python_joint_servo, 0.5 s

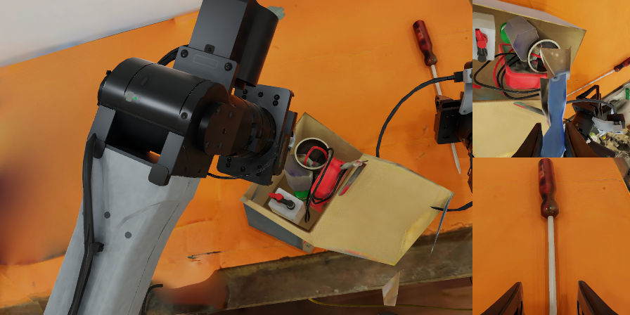R joints -19 102 37 28 -10 -7, 413 -343 52, 80 -10 -59, -12 -99 0, 39. L joints -35 111 125 -84 10 -96, 325 -35 272, 17 -34 -93, 83 -45 32, 17. Camera 151 -35 713, 35 13 -93, -17 -96 -20
right.servo_j([-0.338, 1.785, 0.650, 0.496, -0.173, -0.126])
right.gripper.move(0.039)
left.servo_j([-0.614, 1.937, 2.184, -1.471, 0.182, -1.678])
left.gripper.move(0.017)

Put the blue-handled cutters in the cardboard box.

left.servo_j([-0.627, 1.970, 2.209, -1.461, 0.211, -1.734])
left.gripper.move(0.000)
